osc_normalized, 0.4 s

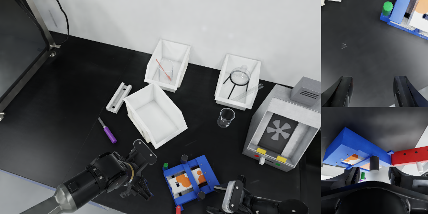R 327 -135 96, 8 71 -70, -99 11 0, 48. L 314 106 127, 26 -13 -96, -50 -86 -2, 39. Camera 171 -8 790, 51 16 -84, 30 -95 1

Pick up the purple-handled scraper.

[-0.003, 0.003, 0.002, 0.000, 0.000, 0.000, 0.02, 0.059, 0.173, -0.055, 0.080, -0.032, 0.429, 0.18]
